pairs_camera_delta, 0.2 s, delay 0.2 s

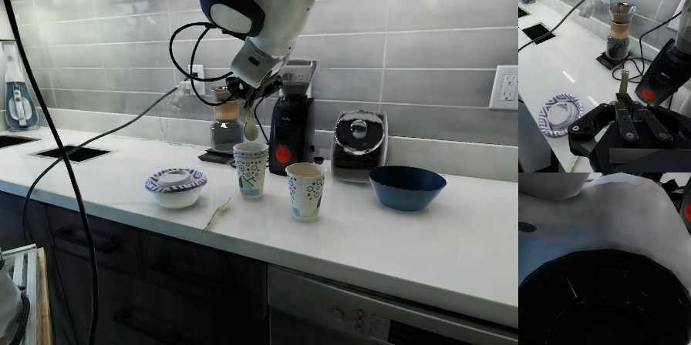R -28 -170 801, -25 36 90, 95 -11 31, 11. Camera 357, -2 -94 -34

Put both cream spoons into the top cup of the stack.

position x=-1 y=+45 z=+51 rotation rx=+1.2 ry=+1.2 rz=+0.0 grip=-11
